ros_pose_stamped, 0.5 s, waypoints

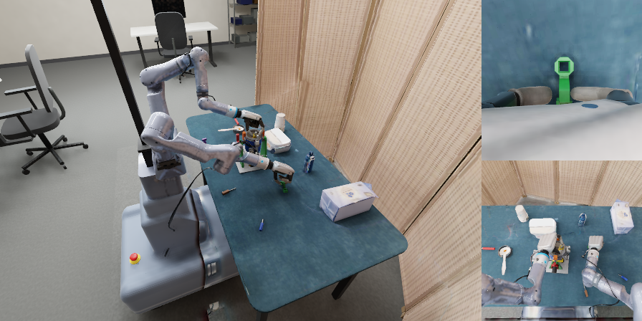R 521 -220 29, -1 -2 -100, 99 -11 0, 20, tips -7 110 107, -24 130 133, -28 82 82, -48 88 81, -64 89 70. L 447 -7 209, -2 -57 -82, 100 -2 -1, 31, tips -17 105 109, -2 132 135, 8 89 66, 27 85 67, 45 85 61. Camera 66 -923 873, 24 73 -65, 95 -32 -1
right_pose: {position: {x: 0.5209, y: -0.2205, z: 0.0292}, orientation: {x: 0.745, y: 0.667, z: -0.008, w: 0.006}}
right_gripper: {position: 0.0204}
right_thumb: {thumb_x: -0.0074, thumb_y: 0.1095, thumb_z: 0.1074}
right_index: {index_x: -0.0241, index_y: 0.1303, index_z: 0.1327}
right_middle: {middle_x: -0.0280, middle_y: 0.0819, middle_z: 0.0820}
right_ring: {ring_x: -0.0479, ring_y: 0.0876, ring_z: 0.0810}
right_little: {little_x: -0.0642, little_y: 0.0894, little_z: 0.0699}
left_pose: {position: {x: 0.4473, y: -0.0073, z: 0.2091}, orientation: {x: 0.682, y: 0.667, z: -0.216, w: 0.207}}
left_gripper: {position: 0.0312}
left_thumb: {thumb_x: -0.0165, thumb_y: 0.1053, thumb_z: 0.1087}
left_index: {index_x: -0.0021, index_y: 0.1319, index_z: 0.1351}
left_middle: {middle_x: 0.0082, middle_y: 0.0887, middle_z: 0.0663}
left_ring: {ring_x: 0.0272, ring_y: 0.0855, ring_z: 0.0672}
left_little: {little_x: 0.0450, little_y: 0.0847, little_z: 0.0608}

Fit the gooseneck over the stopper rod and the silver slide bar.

right_pose: {position: {x: 0.5197, y: -0.2205, z: 0.0254}, orientation: {x: 0.745, y: 0.667, z: -0.009, w: 0.005}}
right_gripper: {position: 0.0134}
right_thumb: {thumb_x: -0.0068, thumb_y: 0.1103, thumb_z: 0.1056}
right_index: {index_x: -0.0241, index_y: 0.1298, index_z: 0.1326}
left_pose: {position: {x: 0.4473, y: -0.0084, z: 0.2065}, orientation: {x: 0.681, y: 0.668, z: -0.216, w: 0.208}}
left_gripper: {position: 0.0242}
left_thumb: {thumb_x: -0.0167, thumb_y: 0.1062, thumb_z: 0.1073}
left_index: {index_x: -0.0021, index_y: 0.1314, index_z: 0.1350}
left_ring: {ring_x: 0.0272, ring_y: 0.0854, ring_z: 0.0673}
